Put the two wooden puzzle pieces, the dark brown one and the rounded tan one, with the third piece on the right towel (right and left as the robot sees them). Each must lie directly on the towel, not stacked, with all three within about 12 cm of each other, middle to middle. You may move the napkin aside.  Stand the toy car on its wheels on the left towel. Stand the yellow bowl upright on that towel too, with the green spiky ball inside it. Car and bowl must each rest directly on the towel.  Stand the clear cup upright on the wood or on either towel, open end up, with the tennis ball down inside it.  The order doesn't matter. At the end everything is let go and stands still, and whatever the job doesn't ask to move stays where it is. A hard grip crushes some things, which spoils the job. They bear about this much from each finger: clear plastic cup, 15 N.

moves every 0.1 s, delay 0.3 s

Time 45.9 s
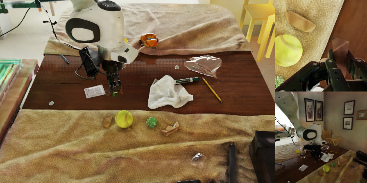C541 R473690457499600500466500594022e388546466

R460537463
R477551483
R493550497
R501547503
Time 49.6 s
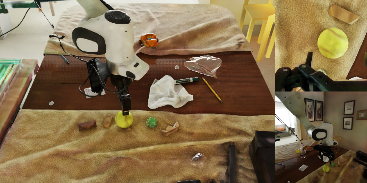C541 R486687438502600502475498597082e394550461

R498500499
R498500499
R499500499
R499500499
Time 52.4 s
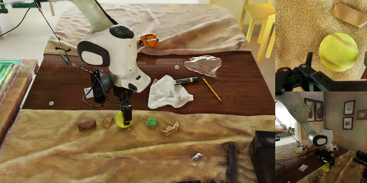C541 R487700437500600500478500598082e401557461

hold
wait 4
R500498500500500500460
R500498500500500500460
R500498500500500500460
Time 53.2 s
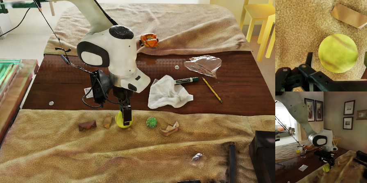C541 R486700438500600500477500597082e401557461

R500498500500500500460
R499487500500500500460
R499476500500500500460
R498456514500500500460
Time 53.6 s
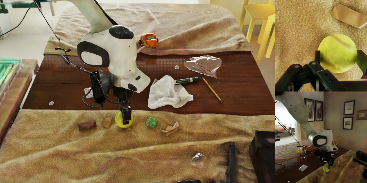C541 R486700438500600500478500597060e401557461

R494440527500500501460
R488438549
R483443566
R479456577499500503490
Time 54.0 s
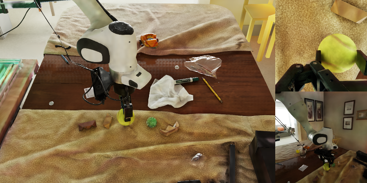C541 R488695439502600501477500597058e399555461

R477469581498501503490
R477477580498501503490
R479481578498501503490
R481481576498502503490
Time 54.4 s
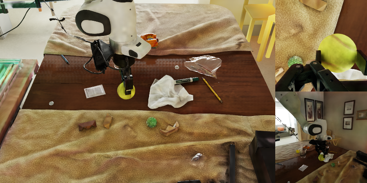C541 R487679458503600502476499597058e389547467

R482480575497502503490
R483479575497502503490
R485478575497502503490
R487478575497502502490
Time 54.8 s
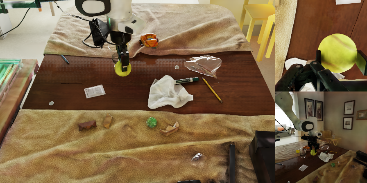C541 R483675485502600503476498597058e384544473

R491479575497502502490
R493485569496502502490
R495491562496502502490
R499504542496502502490
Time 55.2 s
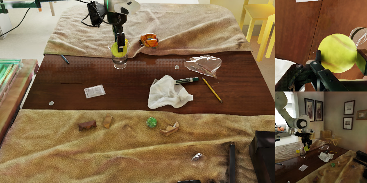C541 R479670510502600504476497597058e380543478

R503515524495502502490
R506516508495502503490
R508512500495502502490
R509506499496502501490
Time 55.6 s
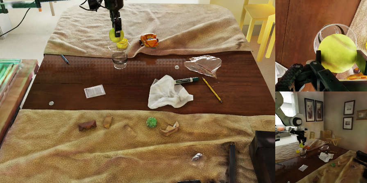C541 R475667530502600504475496597058e380543482

R508501498496502501490
R508500498497502501490
R507500498497501501490
R505501498497501501490
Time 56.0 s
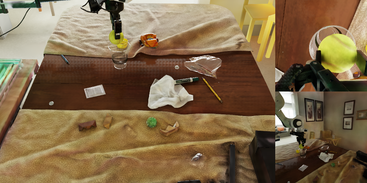C541 R475670531500600503476497597058e382545484

R503501498
R502501498
hold
hold
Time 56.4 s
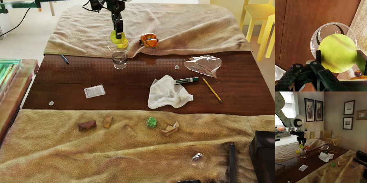C541 R476670531501600501477499597058e383545485

hold
hold
hold
hold
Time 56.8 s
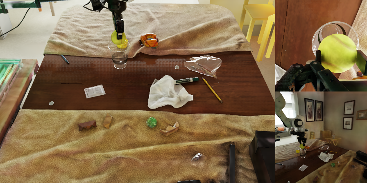C541 R477671531500600500477500597058e384546485

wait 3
R498511502
R497523503
R498537503
R499547504
R501548504
R501545504
R501530504
R502517505
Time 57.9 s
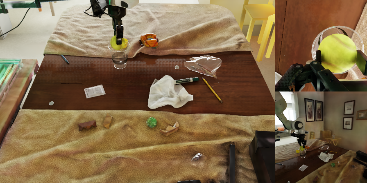C541 R476679530498600499477500597058e387549487

R502506505502500497490
R503501505502500497490
R502500505502500497490
R502501504
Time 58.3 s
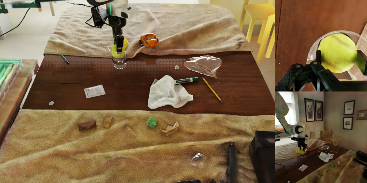C541 R476688530498600499477501597058e391552489

R500501503
R499502501
R497502500
R498501500
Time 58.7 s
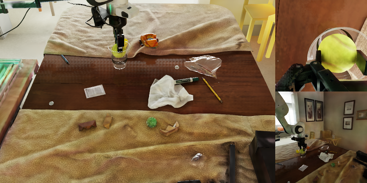C541 R477687531499600500477500597058e391552489

hold
hold
hold
hold
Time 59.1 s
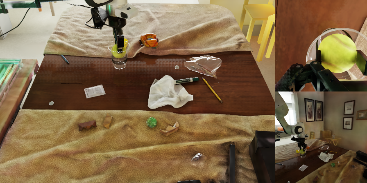C541 R477688531500600500477500597058e391552489

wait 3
R499498500500500501514
R499498500
R499498500
hold
R499487499500500501496
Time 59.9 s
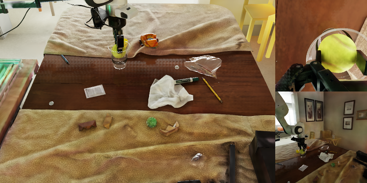C541 R477688531500600500477500597058e391552489

R500477497
R509467478500499501500
R517461459499498501500
R527472437499495501500
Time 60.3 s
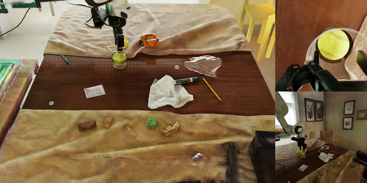C541 R477688532501600501477500597063e391552489

R533485423499493502500
R536500419499492502500
R537510420499491502500
R539515424499491502500
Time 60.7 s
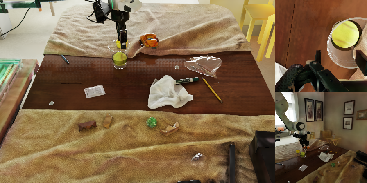C541 R482677521502600501476500597059e388548484

R542518427500491503500
R544520428500491503500
R546521428500491503500
R547521427500491502500
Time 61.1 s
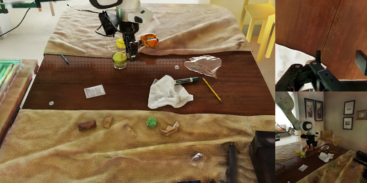C541 R492676496502600500470500595059e391549476

R547521427500491502500
R548521426500491502500
R548522426499491503500
R548523426500491502500
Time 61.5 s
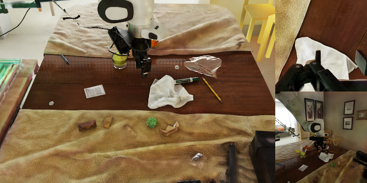C541 R503679473502600501464500593059e398554470

R549525426500491502500
R546529432500491502500
R543533439500492502500
R534536458500494502500
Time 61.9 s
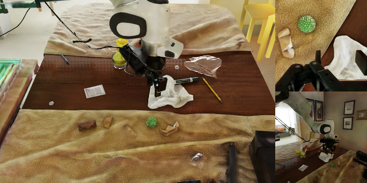C541 R514682451502600500457501590059e407563462

R526537475500496502500
R518530490501497502500
R512521498501497502500
R509513499501497501500
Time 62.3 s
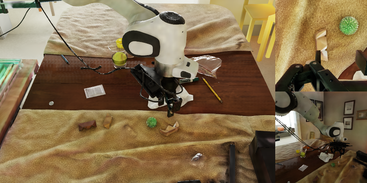C541 R522687434501600500453501588059e413573455

R506509498
R504508498
R503508498
R503508497
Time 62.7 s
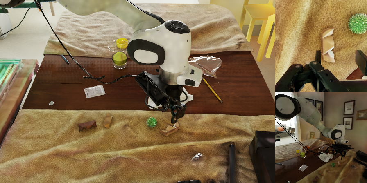C541 R526692432501600500452501588059e417580454

R504507498
R503504498
R502501500
hold
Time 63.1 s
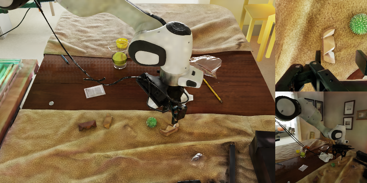C541 R526694431500600500451500587059e417582453

R500498501
R499498501
R498499500
R498499500
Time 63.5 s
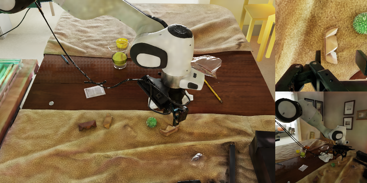C541 R527695431500600501450500587059e418584453

R498499500
R498499500
R498499500
R498499500
R500508498500497501500
R501517495500493500500
R503527495500494500500
R504536495499496500500
R507538496
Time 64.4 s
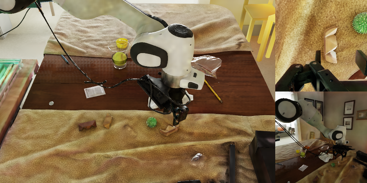C541 R527695431500600501449499586059e418584453

R510536497499498498500
R512525497499499497500
R513514497499499496500
R513506497499499496500
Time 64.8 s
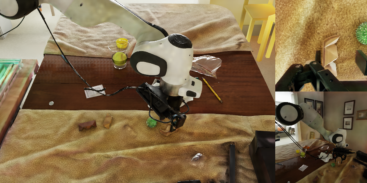C541 R525702430497600502447497584059e419587452

R513502497499499496500
R512502497499499496500
R510503497499499496500
R508505497499499497500
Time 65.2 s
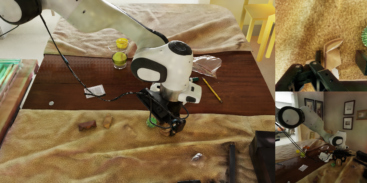C541 R525707431497600502446497584059e421591452

R505505498
R503503499
R502501499
hold
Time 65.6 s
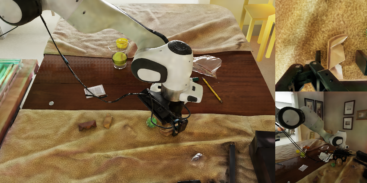C541 R527708430499600501446499584059e421592452

hold
hold
hold
hold
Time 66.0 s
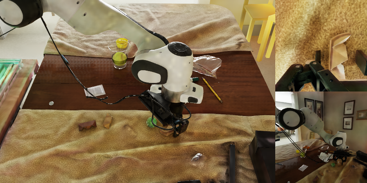C541 R528708430500600501445499584059e421593452

hold
hold
hold
hold
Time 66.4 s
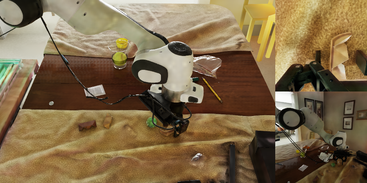C541 R528708430500600501445500584059e421593452

R498500501500501501460
R498499501500501501460
R498499500500501501460
R498499500500501501460
R498487500500501501461
R498474500500501501471
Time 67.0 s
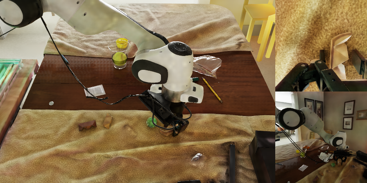C541 R528708430500600501445500583047e421593452

R485453499500501501474
R471434497500501501474
R442439494500506502474
R415452493500512502490
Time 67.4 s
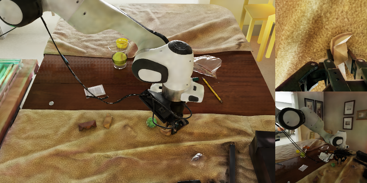C541 R529707430501600500445500584026e421593452

R395475492500515503490
R386493493501516501490
R380507495501516501490
R382510495501516500490
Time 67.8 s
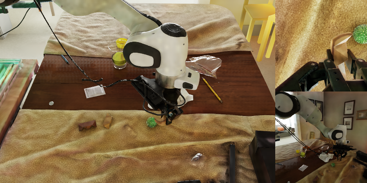C541 R520691427501600500450501587026e414576452

R386511496501518499490
R391510496501519498490
R412518498501515497490
R431526500501510497490
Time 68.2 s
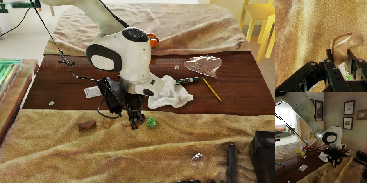C541 R491695422498600499463500593026e402559452

R458527502501506497490
R477526502501503497490
R491517501501502497490
R497509500500501497490
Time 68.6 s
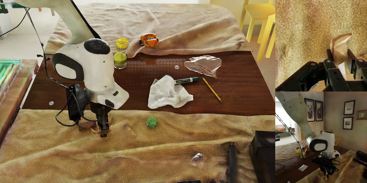C541 R467702421497600500475500597026e395553451

R499504498
R499500498
R499499498
R499499498
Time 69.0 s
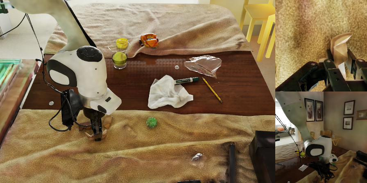C541 R463708422498600500477499597026e396554451

R498500498
R497500499
R497499499
R498499499
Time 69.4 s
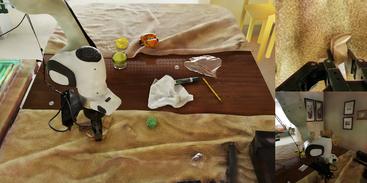C541 R464708421499600500477500597026e397554450

R499498499
R499498499
R499498499
R499498500
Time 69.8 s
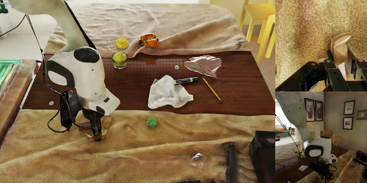C541 R463708421500600500477500597026e396554450

R499498500
R499498501
R500498501
R500498501
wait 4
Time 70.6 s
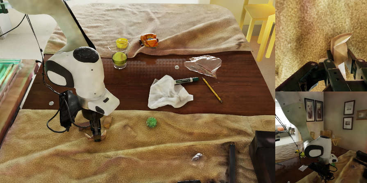C541 R463708421500600500478500597026e396554450

hold
R500500501501500500526
R500500501501500500526
R502489501501500500526
R504477502501500500519
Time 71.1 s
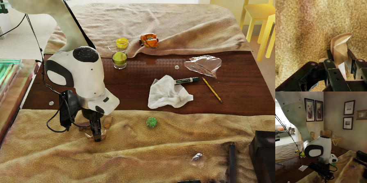C541 R463708421500600500477500597026e396553451

R523465509501500501513
R542456515500500501505
R563458521500500501507
R577466523499501501505
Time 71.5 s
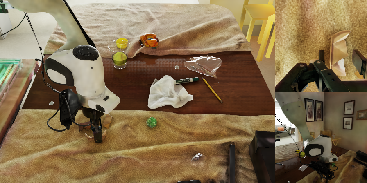C541 R464705421501600500477500597051e395552451

R584479522499501502506
R587490519498501503500
R585504515498502503500
R581514513498502503500
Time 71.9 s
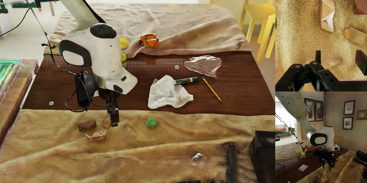C541 R480691429502600502476498597059e393550455

R562526507497502503500
R545534501497502503500
R528531496497502503500
R517524494498502503500
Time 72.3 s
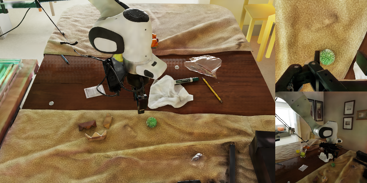C541 R501685437503600503476498597062e401557458

R511515493498502503500
R509510494498502502500
R507508494
R506508494
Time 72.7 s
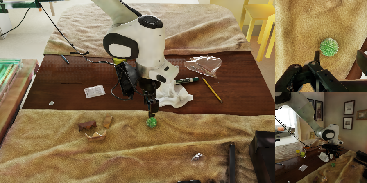C541 R509691438502600502476499597062e408564458

R505509494
R504508496
R503505497
R502502500
